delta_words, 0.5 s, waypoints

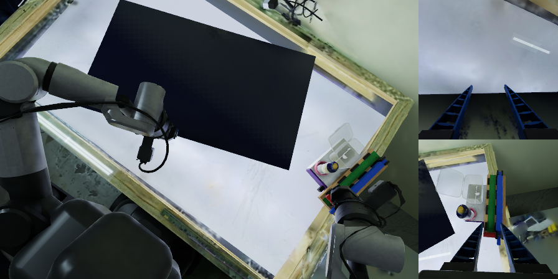R 431 776 -2, 41 83 36, 69 -2 -72, 39. L -135 908 211, -1 100 0, -96 -1 28, 70. Camera 927, 4 98 20, 100 -4 0

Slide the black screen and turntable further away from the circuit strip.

R right 27 down 9 away 2 tipaway 1 cw 3 tipleft 1 open 1 L right 11 up 1 away 11 tipright 1 open 1
